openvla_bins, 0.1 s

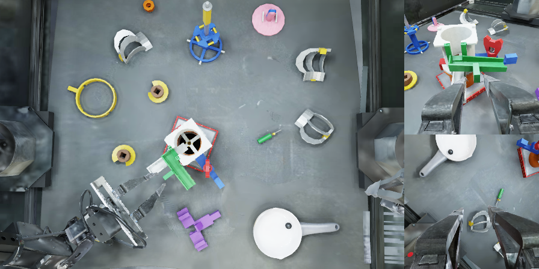R 296 103 471, -41 23 88, -78 -59 -21, 30. L -93 100 589, 78 -56 28, 59 80 -3, 19. Camera 721, 0 -6 -100

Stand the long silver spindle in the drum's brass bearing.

128 128 128 128 128 128 129 123 120 120 132 133 127 109
